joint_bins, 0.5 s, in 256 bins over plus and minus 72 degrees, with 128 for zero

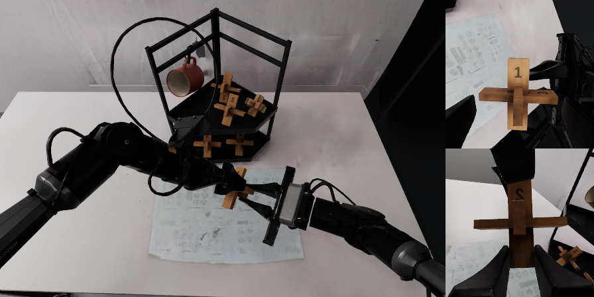R joints 20 74 -27 -67 -55 32, 237 -44 216, 40 90 -18, 90 -35 26, 24. L joints -31 81 -71 -40 58 -1, 241 10 267, 14 -68 -72, -42 -70 58, 86. Camera 10 2 715, 57 2 -82, 2 -100 -1

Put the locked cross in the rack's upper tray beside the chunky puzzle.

128 128 128 128 128 128 31 134 130 130 118 132 140 24
